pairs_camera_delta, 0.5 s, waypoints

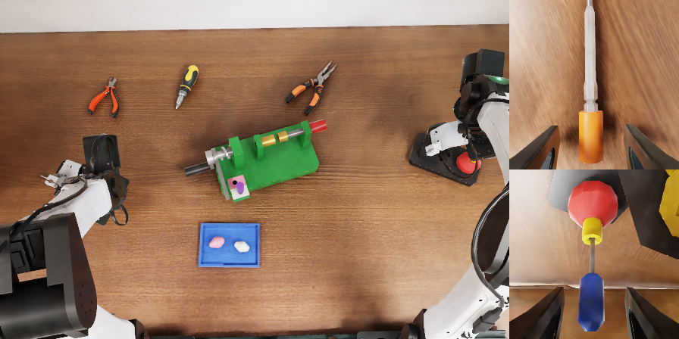R 464 -50 836, 57 26 78, -6 -93 35, 44. L -336 63 906, -44 13 89, 39 -86 32, 44. Camera 883, -1 -36 -93

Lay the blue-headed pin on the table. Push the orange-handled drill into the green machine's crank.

R: position x=+0 y=+0 z=+0 rotation rx=+0.0 ry=-0.1 rz=+0.1 grip=-42 | L: grip=-43
